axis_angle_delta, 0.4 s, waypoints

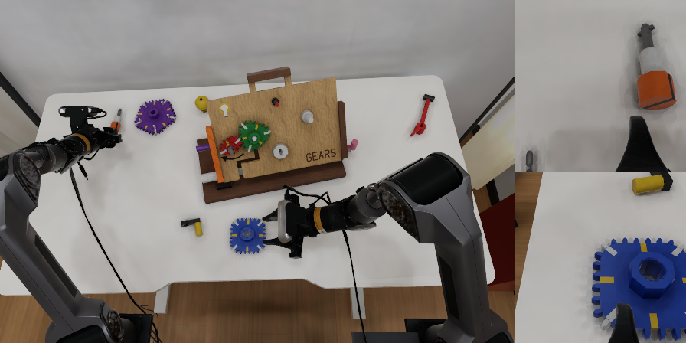R 232 16 54, -2 83 -56, 100 1 -1, 48. L 506 468 59, 69 0 -72, 0 -100 0, 45. Camera 14 -10 873, 41 6 -91, 2 -100 -6

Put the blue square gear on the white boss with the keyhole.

right position: -0.1 4.5 -2.9; rotation: 0.55 0.06 -0.83 0.9; gripper: 4.9
left position: 0.0 0.0 0.0
